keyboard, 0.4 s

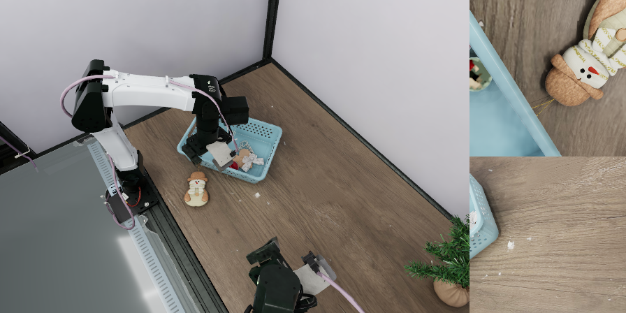R 108 591 125, 34 60 72, 59 46 -67, 94. L -78 700 443, -8 99 -8, -72 -11 -68, 87. Camera 832, 0 84 54, 100 0 0

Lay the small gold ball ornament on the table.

L> d22 f9 w34 q9 j1
